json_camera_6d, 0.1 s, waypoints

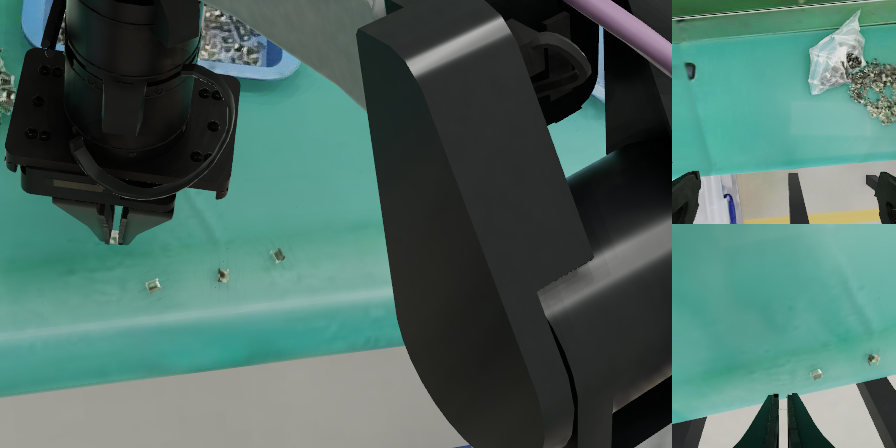R -112 -1 728, -17 56 81, 98 13 12, 4. L -374 -85 400, -24 -9 97, 97 -1 24, 90. Camera 714, 21 -41 -89
{"right": {"position": [-0.112, -0.001, 0.728], "rotation": [0.042, -0.815, 0.577, 0.984, 0.132, 0.115], "gripper": 0.004}, "left": {"position": [-0.374, -0.085, 0.400], "rotation": [0.011, -0.996, -0.092, 0.971, -0.011, 0.240], "gripper": 0.090}}

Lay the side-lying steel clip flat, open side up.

{"right": {"position": [-0.113, 0.009, 0.725], "rotation": [-0.134, -0.668, 0.732, 0.977, 0.034, 0.210], "gripper": 0.000}, "left": {"position": [-0.374, -0.085, 0.400], "rotation": [0.011, -0.996, -0.093, 0.971, -0.012, 0.240], "gripper": 0.090}}
